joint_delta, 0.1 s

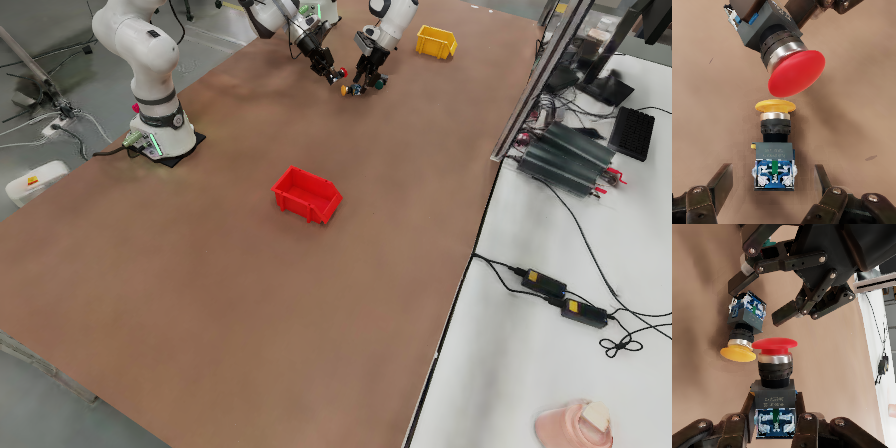R joints 81 33 -6 -115 -70 123 59, 318 0 85, 81 -14 -57, 53 -25 81, 34. L joints -8 40 -34 -116 -7 145 105, 395 79 30, -31 -31 -90, -71 70 0, 70. Camera 862 -1149 865, -23 56 -80, 89 45 6

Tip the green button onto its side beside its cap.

R500500500500500500500466 L481454521504515454423501
